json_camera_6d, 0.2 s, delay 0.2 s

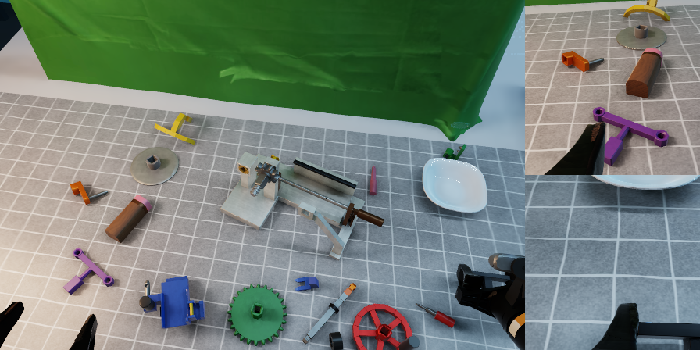R 382 170 639, 11 -30 95, 99 11 -8, 68. L -292 201 518, 12 -61 79, 98 17 -2, 100. Camera 661, 0 -58 -82
{"right": {"position": [0.382, 0.170, 0.639], "rotation": [0.082, -0.947, -0.311, 0.991, 0.112, -0.077], "gripper": 0.068}, "left": {"position": [-0.292, 0.201, 0.518], "rotation": [0.125, -0.777, -0.617, 0.985, 0.172, -0.017], "gripper": 0.100}}

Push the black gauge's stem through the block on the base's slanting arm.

{"right": {"position": [0.378, 0.102, 0.644], "rotation": [0.068, -0.963, -0.261, 0.977, 0.118, -0.178], "gripper": 0.026}, "left": {"position": [-0.292, 0.201, 0.518], "rotation": [0.125, -0.777, -0.617, 0.985, 0.172, -0.018], "gripper": 0.100}}
